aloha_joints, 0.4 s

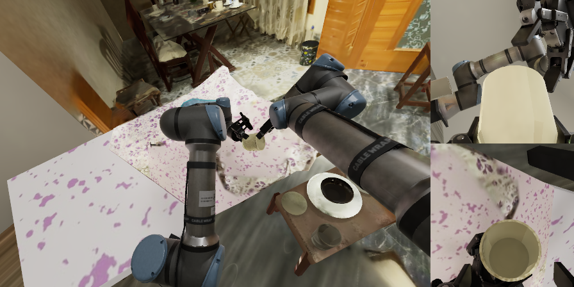R joints -54 -116 -82 -65 127 149, 532 121 249, -29 53 -80, -86 22 46, 87. L joints -73 -150 -63 -171 57 118, 513 166 200, -57 -74 35, 1 42 91, 73. Camera 70 2 785, 51 41 -75, 41 -89 -20
[-1.278, -2.617, -1.098, -2.993, 0.997, 2.064, 0.84, -0.934, -2.027, -1.440, -1.136, 2.208, 2.596, 0.99]

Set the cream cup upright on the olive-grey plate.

[-1.278, -2.617, -1.099, -2.992, 0.997, 2.064, 0.38, -0.916, -2.042, -1.471, -1.078, 2.206, 2.618, 1.00]
